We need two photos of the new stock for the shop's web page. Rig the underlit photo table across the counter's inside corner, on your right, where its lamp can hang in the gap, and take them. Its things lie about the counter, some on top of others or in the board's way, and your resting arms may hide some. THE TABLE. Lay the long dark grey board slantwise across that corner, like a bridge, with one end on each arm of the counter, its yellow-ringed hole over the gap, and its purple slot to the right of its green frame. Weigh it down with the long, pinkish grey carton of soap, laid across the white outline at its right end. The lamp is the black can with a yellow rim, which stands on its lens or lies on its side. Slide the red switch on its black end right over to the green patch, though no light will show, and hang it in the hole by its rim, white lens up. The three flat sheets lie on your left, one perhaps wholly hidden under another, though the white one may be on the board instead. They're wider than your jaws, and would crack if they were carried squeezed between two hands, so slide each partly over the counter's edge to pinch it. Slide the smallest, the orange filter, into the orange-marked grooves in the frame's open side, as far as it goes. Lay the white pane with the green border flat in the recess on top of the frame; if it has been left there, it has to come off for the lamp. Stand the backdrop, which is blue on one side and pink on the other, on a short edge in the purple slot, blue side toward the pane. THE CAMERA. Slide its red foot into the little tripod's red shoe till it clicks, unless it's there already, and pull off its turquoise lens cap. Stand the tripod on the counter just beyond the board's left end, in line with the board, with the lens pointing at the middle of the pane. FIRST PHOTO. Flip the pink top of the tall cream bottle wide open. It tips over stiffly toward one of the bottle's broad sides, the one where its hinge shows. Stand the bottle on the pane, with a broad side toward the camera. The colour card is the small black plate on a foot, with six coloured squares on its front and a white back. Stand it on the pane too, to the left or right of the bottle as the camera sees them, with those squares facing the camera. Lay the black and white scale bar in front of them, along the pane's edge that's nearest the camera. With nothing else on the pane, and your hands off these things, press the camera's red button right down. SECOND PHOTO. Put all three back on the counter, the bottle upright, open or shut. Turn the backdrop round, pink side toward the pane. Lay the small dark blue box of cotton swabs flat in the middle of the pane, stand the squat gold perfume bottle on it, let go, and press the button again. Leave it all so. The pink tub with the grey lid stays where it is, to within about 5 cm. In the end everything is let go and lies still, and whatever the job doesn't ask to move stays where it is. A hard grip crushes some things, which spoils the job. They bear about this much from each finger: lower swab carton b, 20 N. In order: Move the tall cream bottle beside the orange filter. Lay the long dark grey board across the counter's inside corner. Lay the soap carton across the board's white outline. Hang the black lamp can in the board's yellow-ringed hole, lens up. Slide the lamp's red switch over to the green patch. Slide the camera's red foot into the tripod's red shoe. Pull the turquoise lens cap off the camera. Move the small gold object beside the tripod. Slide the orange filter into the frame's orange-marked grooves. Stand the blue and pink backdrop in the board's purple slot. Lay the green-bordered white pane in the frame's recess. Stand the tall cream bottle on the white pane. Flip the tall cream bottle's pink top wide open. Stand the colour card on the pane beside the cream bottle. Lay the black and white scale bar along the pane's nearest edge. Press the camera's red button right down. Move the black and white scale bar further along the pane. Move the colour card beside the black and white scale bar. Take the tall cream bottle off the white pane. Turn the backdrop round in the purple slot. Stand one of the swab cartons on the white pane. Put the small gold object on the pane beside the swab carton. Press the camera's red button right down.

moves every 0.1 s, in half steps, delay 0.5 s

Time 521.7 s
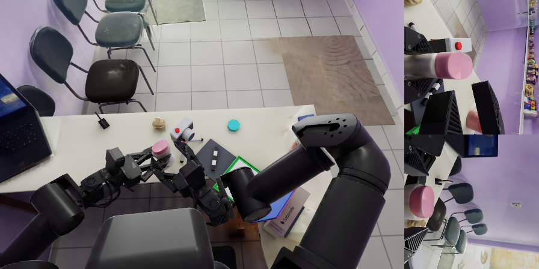C563 R469672331440526576579500562075e575612303 L471692335573538557562500422030e371671232

R493502511
R493502511
R495502508
R496500504502502500460
